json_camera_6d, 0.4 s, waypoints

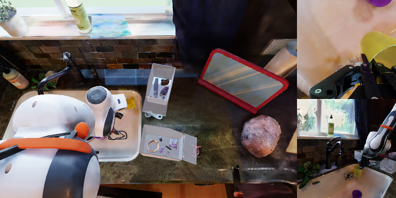R -187 80 908, -3 27 96, -88 -46 10, 5. Camera 850, -1 -47 -88
{"arm": {"position": [-0.187, 0.080, 0.908], "rotation": [-0.472, 0.844, -0.255, -0.881, -0.462, 0.104], "gripper": 0.005}}

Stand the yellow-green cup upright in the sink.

{"arm": {"position": [-0.186, 0.137, 1.008], "rotation": [-0.467, 0.847, -0.256, -0.884, -0.454, 0.111], "gripper": 0.000}}
